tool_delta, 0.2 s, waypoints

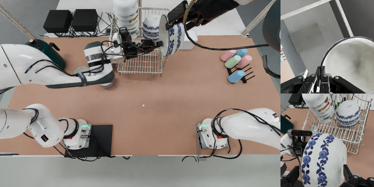R 125 283 358, -41 83 37, 90 30 32, 89. L 88 403 405, 98 -19 9, -14 -90 -41, 6. Camera 936, -1 93 36, 100 2 0

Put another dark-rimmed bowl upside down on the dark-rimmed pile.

R498501498500500500501 L500500500500500500494
